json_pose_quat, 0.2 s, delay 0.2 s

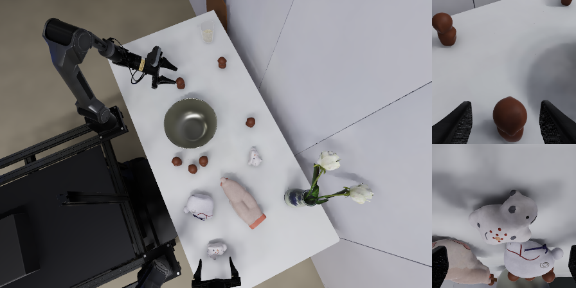R 186 -367 73, 25 64 -72, -94 35 -2, 99. L 325 371 92, 75 -41 -52, -49 -87 -3, 54. Camera 279 -163 953, 10 21 -97, 91 -41 0
{"right": {"position": [0.186, -0.367, 0.073], "rotation": [0.309, -0.532, 0.761, 0.205], "gripper": 0.099}, "left": {"position": [0.325, 0.371, 0.092], "rotation": [0.111, 0.841, -0.229, 0.477], "gripper": 0.054}}

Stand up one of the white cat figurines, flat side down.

{"right": {"rotation": [0.310, -0.533, 0.760, 0.206], "gripper": 0.100}, "left": {"position": [0.321, 0.363, 0.093], "rotation": [0.128, 0.838, -0.225, 0.480], "gripper": 0.055}}
